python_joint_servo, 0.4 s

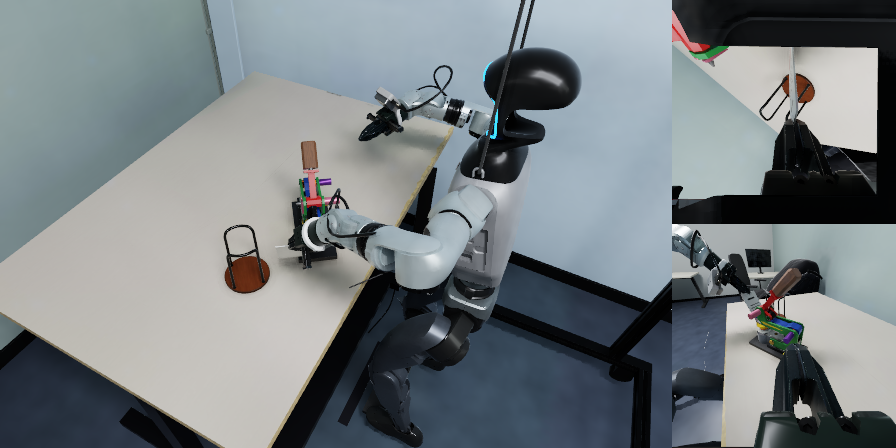R joints -32 -64 14 3 54 13 58, 318 -106 186, 34 92 -19, 94 -34 2, 0. L joints -39 112 -46 -33 18 2 -28, 285 246 153, 66 -3 -75, -55 66 -51, 2. Camera -94 711 843, 35 -59 -73, -86 -52 1
right.servo_j([-0.560, -1.125, 0.247, 0.049, 0.936, 0.235, 1.008])
right.gripper.move(0.000)
left.servo_j([-0.687, 1.962, -0.808, -0.579, 0.308, 0.039, -0.491])
left.gripper.move(0.002)

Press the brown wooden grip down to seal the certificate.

right.servo_j([-0.545, -1.128, 0.246, 0.044, 0.955, 0.234, 1.012])
left.servo_j([-0.876, 1.572, -0.688, -0.440, 0.468, 0.042, -1.078])
left.gripper.move(0.000)
